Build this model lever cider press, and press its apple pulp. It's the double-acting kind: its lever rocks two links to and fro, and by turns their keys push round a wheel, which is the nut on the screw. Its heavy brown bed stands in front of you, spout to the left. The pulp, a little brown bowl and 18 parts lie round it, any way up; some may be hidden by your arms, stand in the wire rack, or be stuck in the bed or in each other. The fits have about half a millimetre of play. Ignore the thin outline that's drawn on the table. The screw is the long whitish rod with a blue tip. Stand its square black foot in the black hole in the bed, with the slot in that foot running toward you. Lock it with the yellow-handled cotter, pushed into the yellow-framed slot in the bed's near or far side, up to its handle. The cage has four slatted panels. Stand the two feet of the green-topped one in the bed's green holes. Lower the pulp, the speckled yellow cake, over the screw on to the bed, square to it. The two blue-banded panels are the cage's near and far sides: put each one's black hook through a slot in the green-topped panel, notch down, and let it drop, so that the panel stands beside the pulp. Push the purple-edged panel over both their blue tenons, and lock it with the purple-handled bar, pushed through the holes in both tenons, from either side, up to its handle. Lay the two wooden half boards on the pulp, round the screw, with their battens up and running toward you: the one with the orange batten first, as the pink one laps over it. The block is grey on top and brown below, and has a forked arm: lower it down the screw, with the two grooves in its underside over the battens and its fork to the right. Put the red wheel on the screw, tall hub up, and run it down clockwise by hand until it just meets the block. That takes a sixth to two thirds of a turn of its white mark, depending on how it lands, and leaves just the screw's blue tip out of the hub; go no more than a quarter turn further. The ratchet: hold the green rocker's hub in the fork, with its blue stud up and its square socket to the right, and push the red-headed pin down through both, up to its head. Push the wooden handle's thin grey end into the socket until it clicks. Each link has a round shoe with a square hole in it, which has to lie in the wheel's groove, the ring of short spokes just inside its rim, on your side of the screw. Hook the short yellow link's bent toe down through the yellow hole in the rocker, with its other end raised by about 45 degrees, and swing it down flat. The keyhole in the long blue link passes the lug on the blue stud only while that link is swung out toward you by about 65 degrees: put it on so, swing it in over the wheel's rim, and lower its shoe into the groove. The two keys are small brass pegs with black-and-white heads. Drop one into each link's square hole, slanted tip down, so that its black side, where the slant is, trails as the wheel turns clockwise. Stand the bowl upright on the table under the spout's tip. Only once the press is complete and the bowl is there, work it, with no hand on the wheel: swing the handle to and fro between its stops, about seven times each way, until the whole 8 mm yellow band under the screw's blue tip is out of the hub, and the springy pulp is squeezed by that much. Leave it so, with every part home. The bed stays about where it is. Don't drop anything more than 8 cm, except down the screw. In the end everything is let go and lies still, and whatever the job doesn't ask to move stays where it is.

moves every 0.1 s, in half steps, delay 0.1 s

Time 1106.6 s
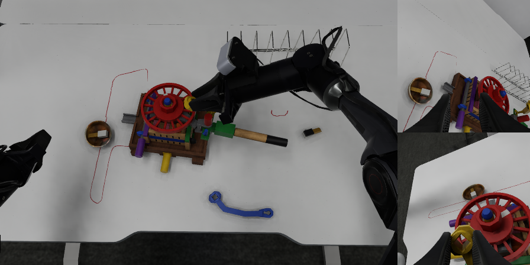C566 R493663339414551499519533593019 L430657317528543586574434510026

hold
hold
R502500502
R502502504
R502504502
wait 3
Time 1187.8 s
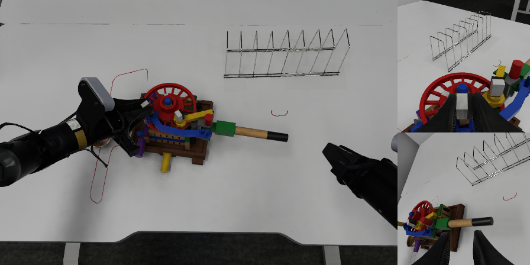C566 R553651312459550576579561502021 L472673344576533556560496420015

hold
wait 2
L500500498
L498502498
L496502498
L494502498
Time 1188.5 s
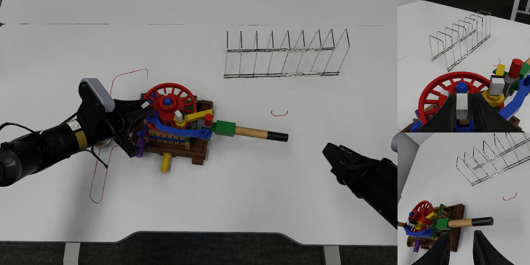C566 R553651312459550576579561502021 L472674344577532555559496420015

L496502498
L496502498
L500504500496500508490
L502506504493500512490
L502506508489498517490
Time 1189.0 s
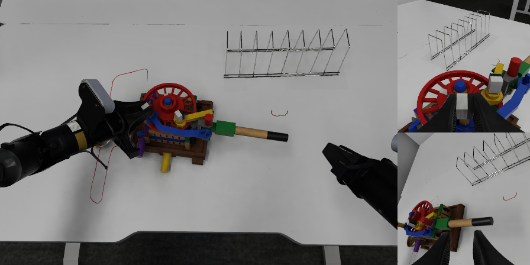C566 R553651312459550576579561502021 L472675343576535554559495420015

L504502510489498519490
L504504508489498519490
L504506508489498521490
L502508506493500514490
L500508506498500510490
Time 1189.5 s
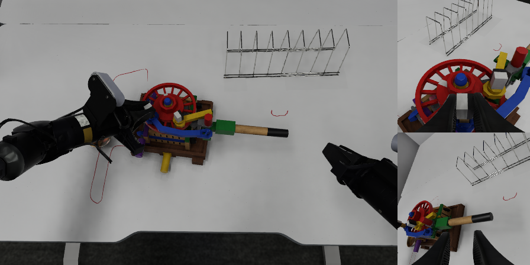C566 R553651312459550576579561502021 L472677344572547551560495420015

L498506506
L498510506
L498508506
L498506506
L498502504
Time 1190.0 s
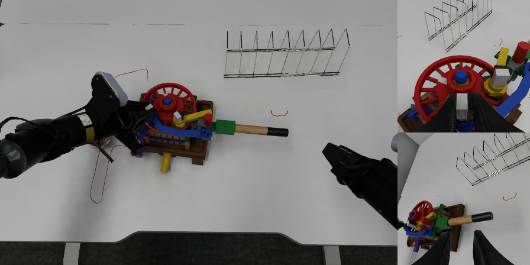C566 R553651312459550576579561502021 L472678344571548551560496420015

L498502504
L498502504
L498502504
L498502504
hold
hold
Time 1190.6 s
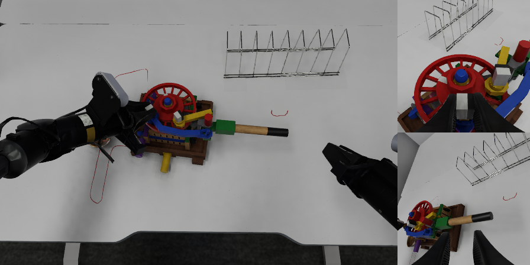C566 R553651312459550576579561502021 L472678344571549551560497420015

hold
hold
hold
hold
hold
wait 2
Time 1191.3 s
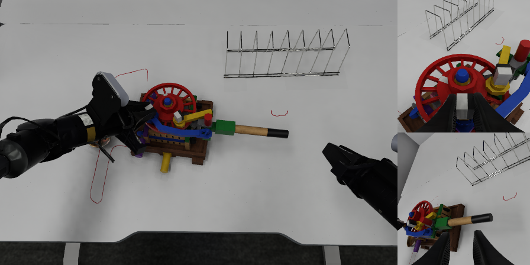C566 R553651312459550576579561502021 L472679344571549551560497420015

hold
hold
R496508502497490488523 L500498500500500498515
R490516504495478476523 L500498500500500498515
R488518507495470468511 L500500500500500500511
R488520511492466464500
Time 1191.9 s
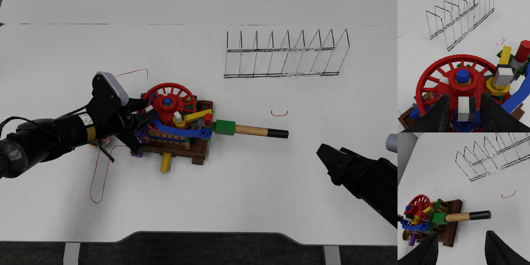C566 R552652312458554573583555506043 L472678344570549551560497420028

R490522510492466464500 L481488487
R490522510494466464500 L463476474
R490522510494464464500 L447468478504496504500
R491522512496464464500 L441468487508492506500
R493520514496466466500 L443480517515486511500
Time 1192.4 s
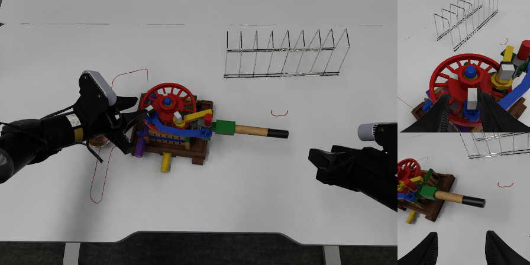C566 R550658312457568560590535524043 L466674344569548554562501422028

R495520514499468468500 L444488541519480515500
R497514514499474476500 L454496542517482515500
R495514514499474476500 L446498553515478519500
R493514516499472476500 L441500559515476521500
R495512514499476478500 L446502551511478520500
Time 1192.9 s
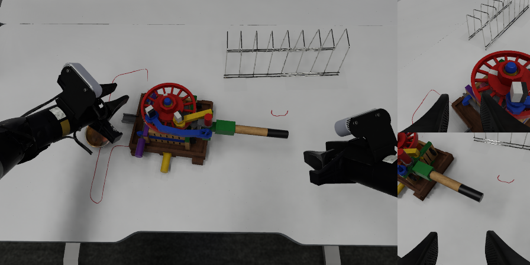C566 R548663314460578548588518543043 L454671353555548569571518432028

R495514514501474478500 L440506549509476522500
R493516514501472476500 L434510549507474524500
R493514514501476480500 L442510539505478522500
R493514516501474478500 L434516535501478524500
R493514520503472474500 L427522533499476526500
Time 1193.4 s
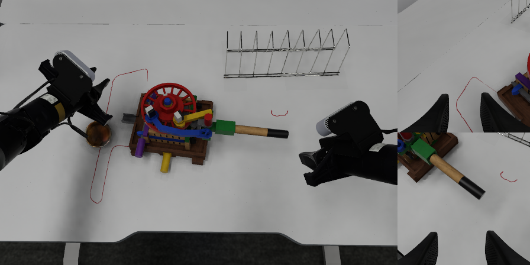C566 R548666315464584541582506557043 L441672362536551578576533444028

R493512518503476478500 L437518527499480522500
R493514520503474478500 L435526519493480526500
R491514524503470476500 L429532517487478529500
R493510522503476480500 L442528511487482523500
R491512522505472478500 L442536501481484523500
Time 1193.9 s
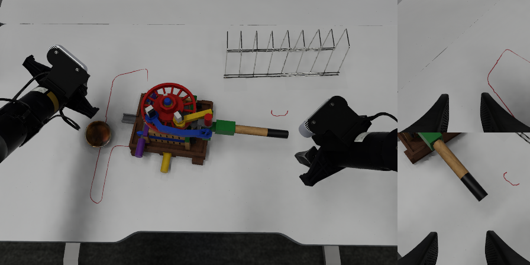C566 R547670317470588536571495570043 L428676366516558580576544452028

R489516525505468476500 L438546495475484525500
R485518529505464472500 L439556485467488526500
R483518531505462470500 L443562475459490526500
R481518533507460470500 L460560464455498518500
R481518533507460470500 L476558459452502510500
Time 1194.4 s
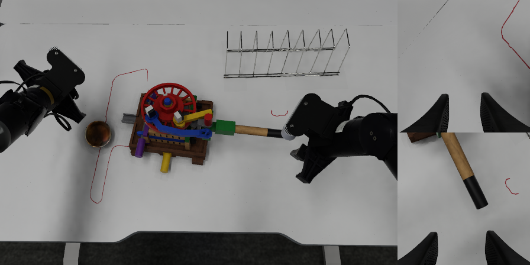C566 R545674321479593531549482585043 L415687362497576564571547448028

R479520533507460472500 L498550454454510504500
R478518535507460472500 L512542453454516498500
R474518535509460472500 L528538453458522492500
R472518535509460472500 L536536452459524486500
R479512525507472482500 L542532454465524484500
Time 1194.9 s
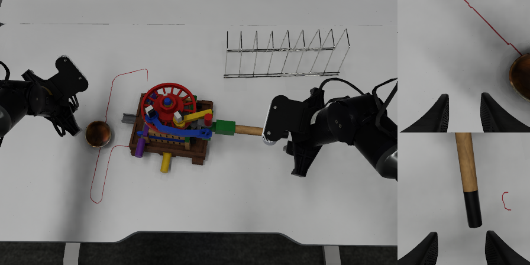C566 R542678326490595529520473594043 L418695353504592538565527428028

R487506517506484490500 L540526458469522483500
R493500512504492496500 L536520464475518485500
R493498512 L521512477486512491500
R492498510 L517510479488510493500
R492500508 L515510481490508492500
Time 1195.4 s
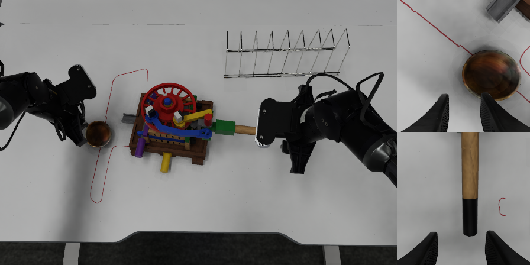C566 R541679327492595530513471595043 L425699347516596523558510419028

R494500508 L515510481490508492500
R496500506 L513508483490508492500
R496498504 L511508483490506492500
L511508483492506492500
L511508483492506492500
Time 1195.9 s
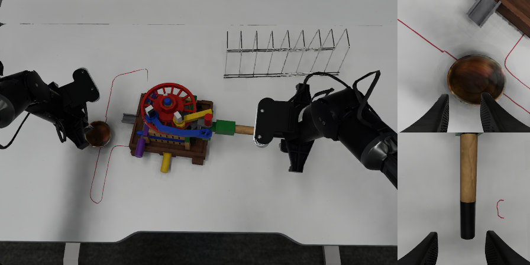C566 R540679328492595530511470595043 L429701345522596517554502416028

L509506486492506494500
L505506488494504496500
L502504492
L500502494
L498502494
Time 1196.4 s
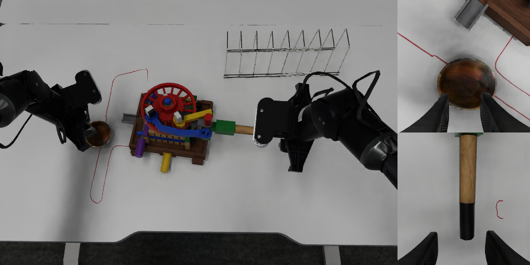C566 R540679328492595531511470595043 L430702344525596514551499414028

L498502494
L498502494
L500502496
hold
hold
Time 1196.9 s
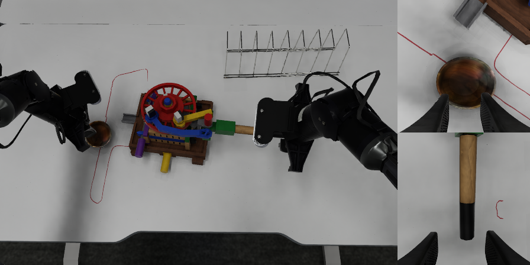C566 R540679328492595531511470595043 L430702343525596513551498414028

L500502498498500500540
L500500498500500500540
L500500500500500500540
L500500500500500500535
L500500500500500500521
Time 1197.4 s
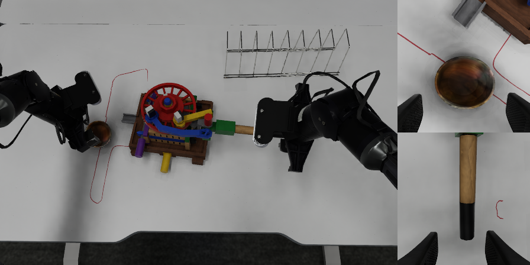C566 R540679328492595531511470595043 L430702343526596513551498414083

L500500500500500500507
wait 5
L504516502500492500500
L508532502502484498500
L506530500502484498500
L508530504502490498500
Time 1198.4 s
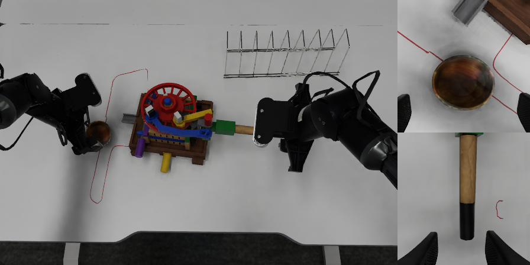C566 R540679328492595531511470595043 L430704342526596513555497416097

L510528508
L512528507
L510522506
L510518504
L508518504
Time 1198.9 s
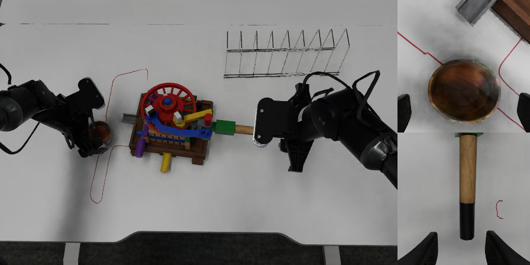C566 R540679328492595531511470595043 L431709343526596514558496419097

L508520504
L508520504
L510520504
L510516504
L508510502
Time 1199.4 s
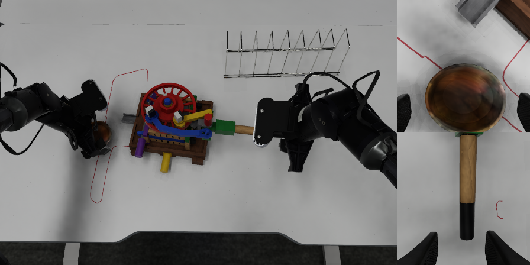C566 R540679328492595531511470595043 L432713343526595514558496419097

L506506500
L504504500
L504502500
L504502500
L504502500
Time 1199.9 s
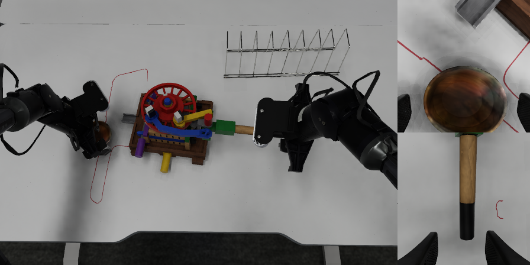C566 R540679328492595531511470595043 L432713343526595514558497418097

hold
hold
hold
hold
L500500500500500500460
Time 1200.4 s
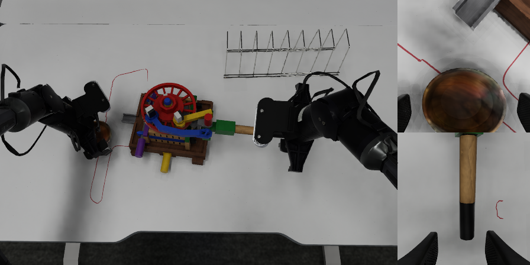C566 R540679328492595531511470595043 L433714344526595515557497418097

L500500500500500500460
L500500500500500500460
L500500500500500500460
L500500500500500500460
L500500500500500502460
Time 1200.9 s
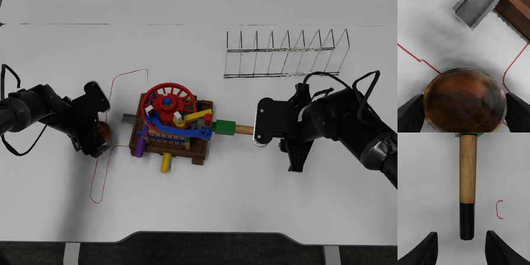C566 R540679328492595531511470595043 L433714344526595515557497418072

hold
hold
L498480500
L498460500
L503444512502510500490
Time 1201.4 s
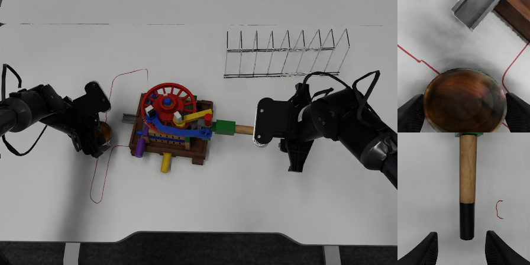C566 R540679328492595531511470595043 L433713343525596515557498418072

L507434528506522502490
L510442538510532504490
L510454542510540504490
L510470538508546506490
L512484534504548506490
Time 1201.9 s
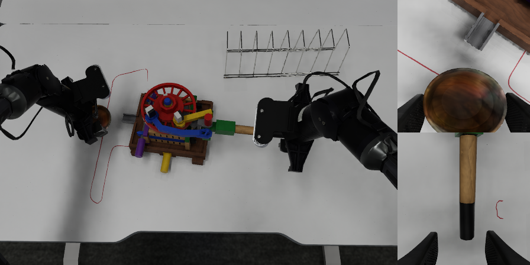C566 R540679328492595531511470595043 L435703352527595516541503409072

L509498524500546506490
L509506518498546506490
L508514510496546504490
L506516506494542504490
L506514502494534502490
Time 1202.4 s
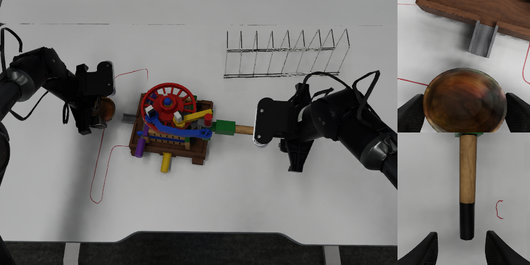C566 R540679328492595531511470595043 L437706357528596506511503401072

L504510500494526502490
L502510498494522502490
L502510498494522502490
L502510498494522500490
L502508498496520500490
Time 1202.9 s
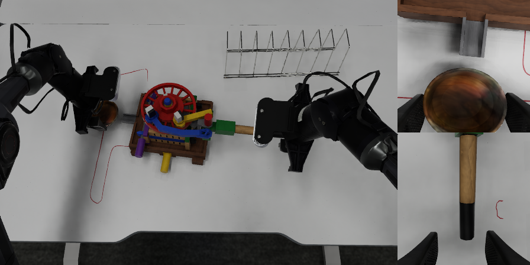C566 R540679328492595531511470595043 L437710357527596498496499400072

L502502498498514500490
L500496498498508500490
L500494500
L500494500
L500494500
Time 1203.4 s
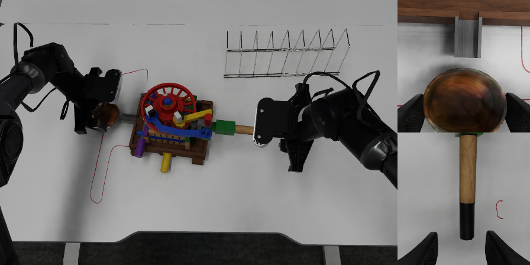C566 R540679328492595531511470595043 L438711357527596496492498400072

L500492500
L500494500
hold
hold
hold
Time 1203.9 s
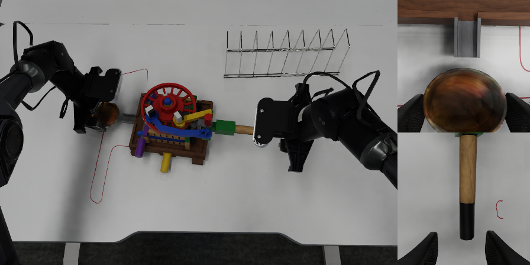C566 R540679328492595531511470595043 L438710357527596495490498400072

hold
L500506500
L500512500502498496490
L500512500
L502514500
L502518500502496494490
L502518500502496496490
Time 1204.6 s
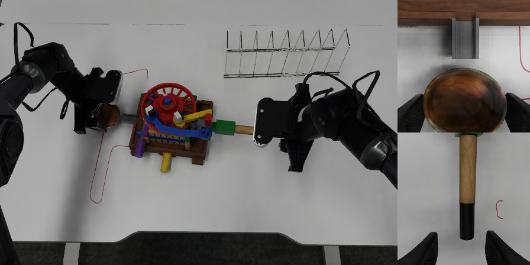C566 R540679328492595531511470595043 L438711357528596495489498401072

L502516502
L500512502
L498508502
L506506500
L512506497
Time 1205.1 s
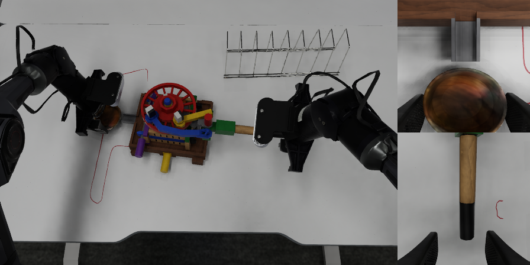C566 R540679328492595531511470595043 L439713357529596496489499401072

L512506497
L516506497
L518504499
L516504499500494498490
L518504499500494498490
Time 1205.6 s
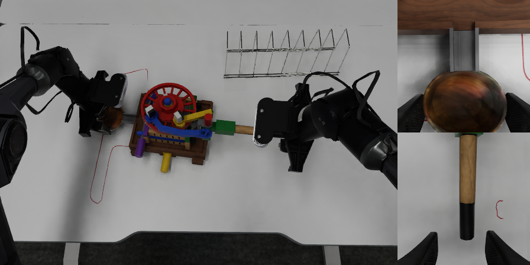C566 R540679328492595531511470595043 L441713357529596495488499401072

L518504499500494498490
L516504499500494498490
L516504499500494498490
L518504499500494498490
L516504499500494498490
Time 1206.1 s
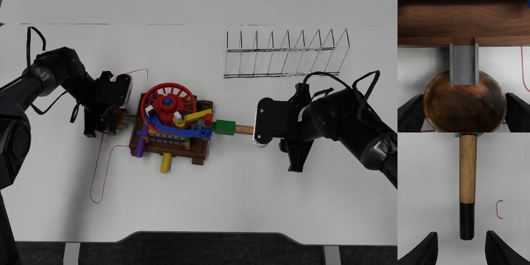C566 R540679328492595531511470595043 L444713356529596495487499401072

L518504499500494498490
L518504499500494498490
L516504499500494498490
L512504501500494498490
L506504502502494498490
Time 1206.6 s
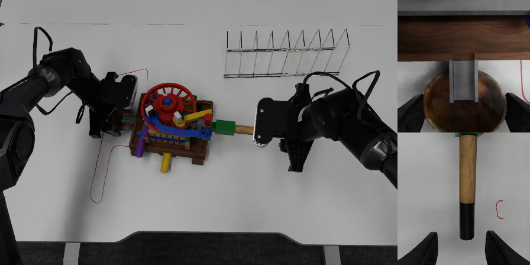C566 R540679328492595531511470595043 L447713356529596495487498401072

L504504502502494498490
L504504502502494498490
L502502502500494498490
hold
hold
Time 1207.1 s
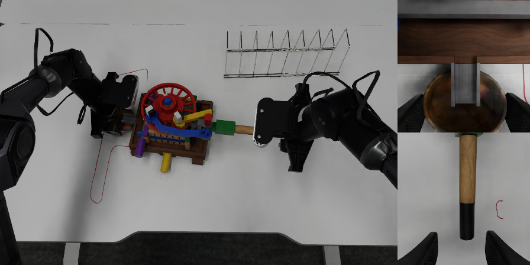C566 R540679328492595531511470595043 L447713356529596496489499401072

hold
hold
hold
R498516510 L500500498500500500515
R497530518500498502500 L500500498500500500515
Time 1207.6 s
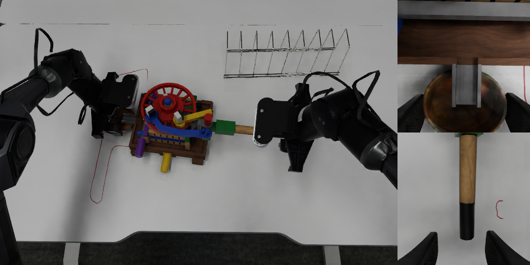C566 R540679328492595531511470595043 L447713356530595496490499401072

R493542522500496502500 L500500498500500500512
R493548522
R493554516 L492474502
R495556512 L484452503
R498538506 L480432499500498498500
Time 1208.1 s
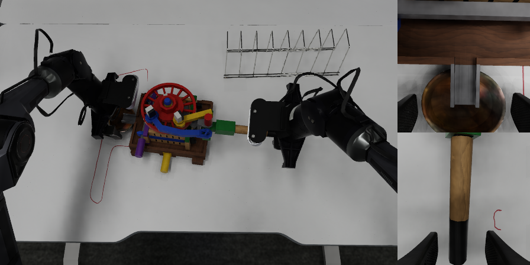C566 R538688333491594532508469595043 L447712356530595496490499400085

R500522500 L478422497502496498500
R502510498 L477418485504486494500
R502506496 L481416473505478488500
R504508494 L487426469503476486500
R504508494 L490430460503474484500
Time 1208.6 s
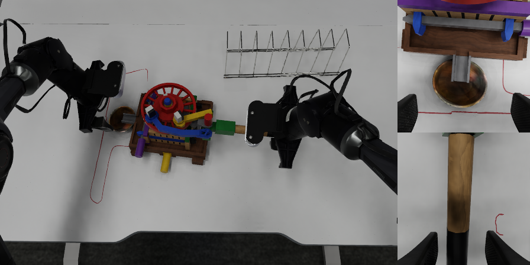C566 R538690334491594532508469595043 L444695353535594503500503400085

R504506496 L492430454503470482500
R502504498 L492444462503476484500
L494444462505472482500
L494442456507468480500
L494454466505474486500
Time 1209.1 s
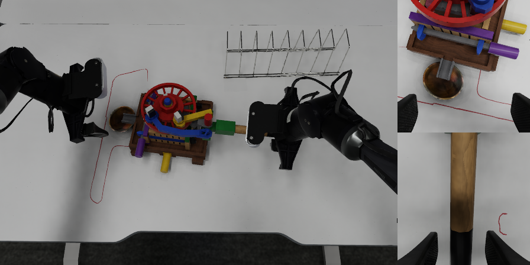C566 R538691333490595531509470595043 L444683342545588512519503402085

L494452462507472484500
L494450454507468480500
L494462466505474484500
L496464464505472484500
L496462456507468482500
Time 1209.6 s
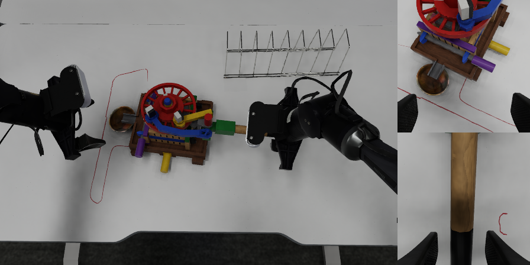C566 R538691333491595531509470595043 L444675334551583523536504407085

L495462444509462476500
L497466442509462476500
L496476464507474482500
L497482470505476484500
L497486470505476484500
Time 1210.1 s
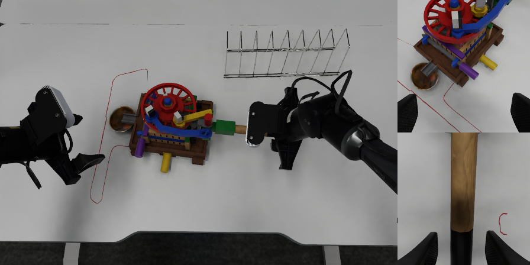C566 R538691333491595531509470595043 L444669322555574539556502417085

L497488468505476484500
L497492480503482488500
L497494486504484490500
L495496488504484492500
L495496486504486492500
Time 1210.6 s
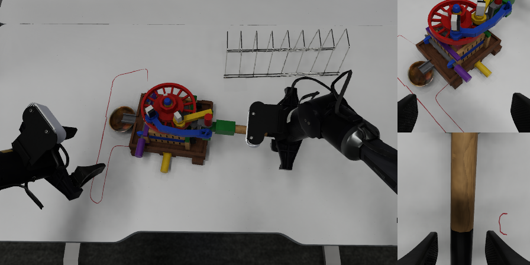C566 R538691333491595531509470595043 L445668316556568548566498425085

L495496486504486492500
L497496488504486492500
L497498488504486492500
L496498492504488494500
L496498496502492496500
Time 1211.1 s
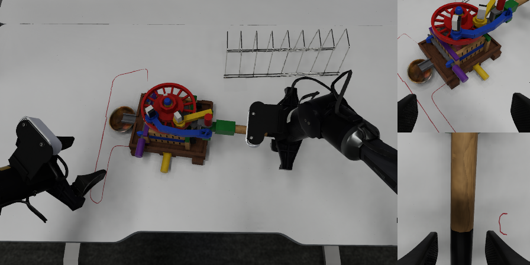C566 R538691333491595531509470595043 L445668313555564554572496431085

L496496502
L496496504
L496496504
L496496504
L496496504
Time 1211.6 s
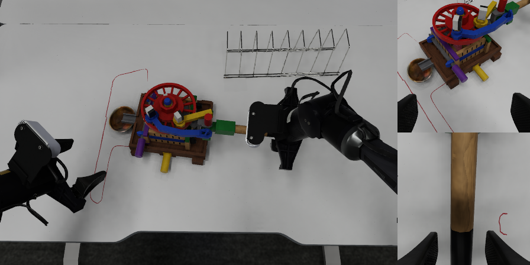C566 R538691333491595531509470595043 L445668312555563555573495432085

L496498502
L498498502
hold
hold
hold
R497500476500514500476
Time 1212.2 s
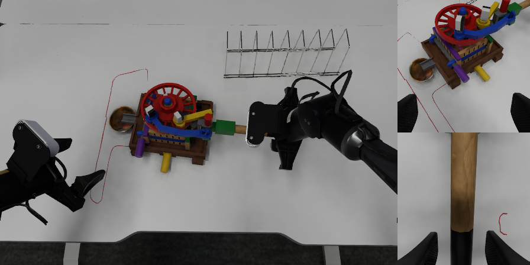C566 R538691333491595531509470595043 L444668312555563556574495433085

R492500450500530500476
R485498435500544500488
R479492435504548500500
R475490439504550500500
R471490439504548500500
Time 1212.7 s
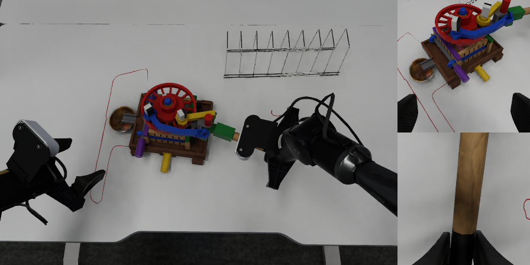C566 R535693321500595531534471589020 L444668312555563556574495433085

R465490440502548500500
R463490440502550500500
R476490461504534500500
R491490482504516498500
R517490515504488496500
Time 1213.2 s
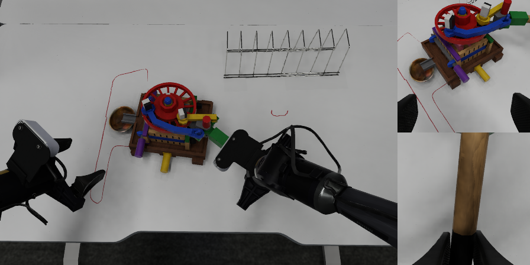C566 R528692312508595530558471576020 L444668312555563556574495433085

R534492538502468496500
R541492556502454498500
R537490562504448500500
R527488567504448502500
R519488573506448502500
